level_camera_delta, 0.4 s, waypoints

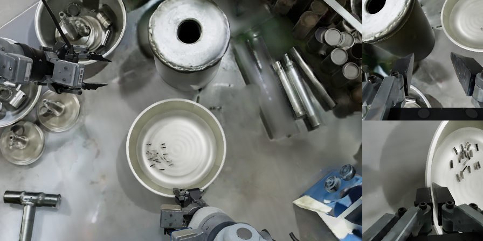R -13 1094 6, -37 85 37, 0 -40 92, 5. L -150 918 237, 68 73 10, -19 31 -93, 45. Camera 1160, 0 99 15, 100 0 0

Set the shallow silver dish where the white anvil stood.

R426520529501490500495 L500500500500500500501
